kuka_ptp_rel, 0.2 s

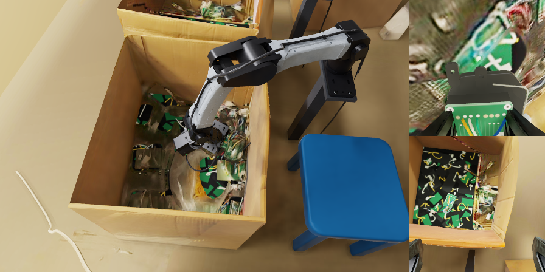R joints -13 77 98 -84 -7 -11, 275 -252 729, 46 2 -89, 0 -100 -2, 98. L joints 25 175 106 -46 12 56, 309 316 143, -29 -37 -89, -41 -79 46, 44. Camera 335 753 1014, 3 -45 -89, -100 -8 0

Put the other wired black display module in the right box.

L: PTP_REL {A1 1.17, A2 6.82, A3 13.55, A4 -14.10, A5 2.89, A6 3.11}
L: GRIP(37.7)
